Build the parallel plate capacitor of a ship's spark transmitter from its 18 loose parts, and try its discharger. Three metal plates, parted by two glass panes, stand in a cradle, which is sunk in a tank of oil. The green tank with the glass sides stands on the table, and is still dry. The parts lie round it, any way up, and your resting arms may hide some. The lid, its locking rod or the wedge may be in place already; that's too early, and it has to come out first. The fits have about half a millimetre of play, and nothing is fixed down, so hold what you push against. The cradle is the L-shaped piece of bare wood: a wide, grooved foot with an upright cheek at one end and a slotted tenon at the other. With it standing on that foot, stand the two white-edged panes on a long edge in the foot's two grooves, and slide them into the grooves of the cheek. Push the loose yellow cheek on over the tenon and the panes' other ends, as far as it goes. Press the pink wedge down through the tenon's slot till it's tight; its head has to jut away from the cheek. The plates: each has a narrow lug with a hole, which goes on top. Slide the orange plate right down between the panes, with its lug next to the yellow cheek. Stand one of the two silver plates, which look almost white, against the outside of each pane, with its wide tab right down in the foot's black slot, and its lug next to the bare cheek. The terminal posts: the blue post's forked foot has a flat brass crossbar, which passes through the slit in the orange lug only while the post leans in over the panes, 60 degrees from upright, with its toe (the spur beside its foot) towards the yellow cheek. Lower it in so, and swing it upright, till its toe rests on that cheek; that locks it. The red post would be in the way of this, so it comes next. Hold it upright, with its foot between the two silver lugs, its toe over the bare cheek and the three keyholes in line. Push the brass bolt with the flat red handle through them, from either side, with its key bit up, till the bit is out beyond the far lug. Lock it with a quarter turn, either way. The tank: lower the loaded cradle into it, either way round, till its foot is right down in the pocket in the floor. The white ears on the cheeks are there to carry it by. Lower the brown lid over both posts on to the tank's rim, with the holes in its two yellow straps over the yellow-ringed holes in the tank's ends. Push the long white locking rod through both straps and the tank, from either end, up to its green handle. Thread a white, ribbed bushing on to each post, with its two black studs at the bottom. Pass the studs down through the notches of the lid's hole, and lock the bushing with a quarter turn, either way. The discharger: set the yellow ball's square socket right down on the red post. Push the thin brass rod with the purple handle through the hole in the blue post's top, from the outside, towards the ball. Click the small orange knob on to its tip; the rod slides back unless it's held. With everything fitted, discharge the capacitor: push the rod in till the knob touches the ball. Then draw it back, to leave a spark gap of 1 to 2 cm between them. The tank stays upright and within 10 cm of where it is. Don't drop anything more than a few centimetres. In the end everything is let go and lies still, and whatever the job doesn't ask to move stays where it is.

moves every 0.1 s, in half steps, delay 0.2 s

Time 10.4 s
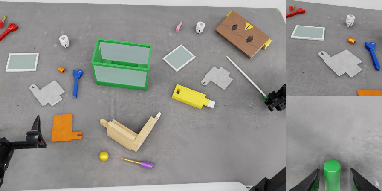C562 R618670336489597520415502447030 L427647308507530595599490496113

R501486498
R499468497
R498454496500496500500
R474446489499482502509
R448446484499468504509
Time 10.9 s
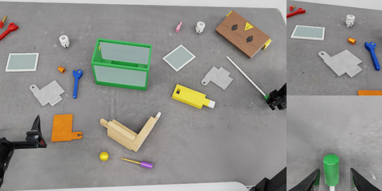C562 R618665335489597520415502447030 L427647308507530595599490496113

R411458478498448506506
R384470479499432509500
R366480476500422510500
R361484473500418510500
R361484473500416510500
